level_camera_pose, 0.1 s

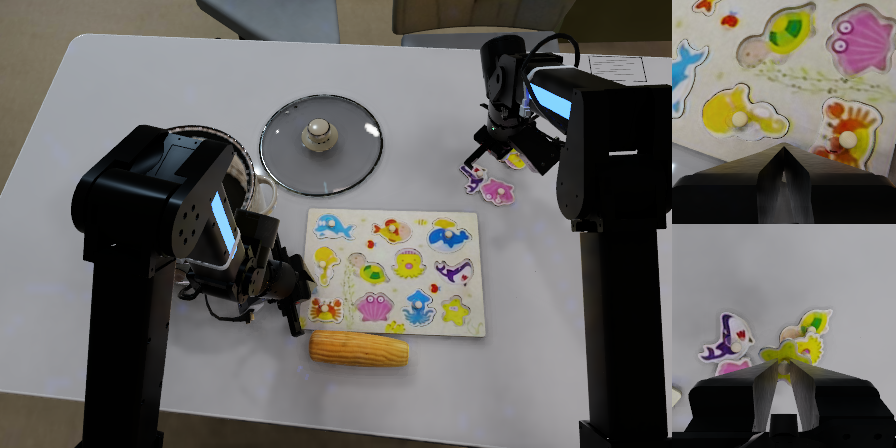R 243 776 548, 18 95 25, 73 -30 61, 10. L -87 830 315, 46 86 23, 25 12 -96, 0. Camera 850, -5 89 46, 100 6 0
R561694387518595525573470561010 L478708329546586523525512404000

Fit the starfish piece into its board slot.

R556694375517596523551472581000 L476710326541589519527509404000
